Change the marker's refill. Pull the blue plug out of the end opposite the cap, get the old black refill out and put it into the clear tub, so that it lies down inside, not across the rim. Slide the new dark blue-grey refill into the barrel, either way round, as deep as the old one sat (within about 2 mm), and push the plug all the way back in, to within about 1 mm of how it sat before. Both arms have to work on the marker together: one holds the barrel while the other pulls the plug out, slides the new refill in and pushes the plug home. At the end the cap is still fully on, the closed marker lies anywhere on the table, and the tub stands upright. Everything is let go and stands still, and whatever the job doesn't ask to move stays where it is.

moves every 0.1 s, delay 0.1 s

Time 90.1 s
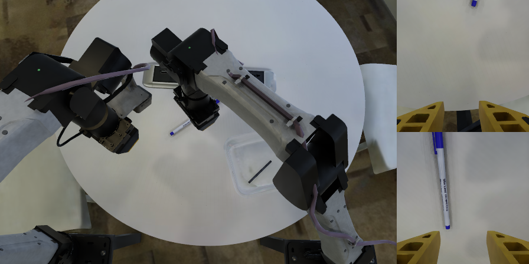C572 R497658312499600498560499420039 L458641295508600504579496439030

hold
hold
hold
hold
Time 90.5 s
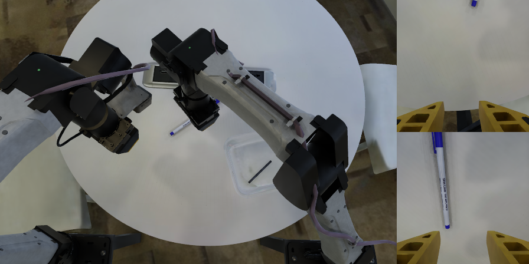C572 R497658312498600498560499420039 L458641295508600504579496439030

hold
hold
hold
hold
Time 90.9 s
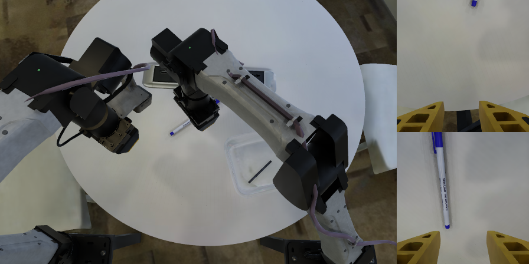C572 R497658312498600498560499420039 L458641295508600504579496439030

hold
hold
hold
hold
